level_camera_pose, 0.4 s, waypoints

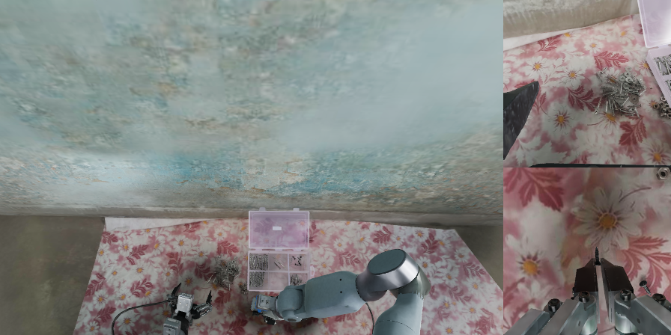R 58 1439 190, -26 96 4, 17 1 99, 6. L -169 1242 247, 18 56 81, 98 0 -22, 101. Camera 1469, 1 87 49, 100 -1 0
R515860298474596504517501599006 L458811312518556581598500478101

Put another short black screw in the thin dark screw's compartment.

R530850319475597503514500599000
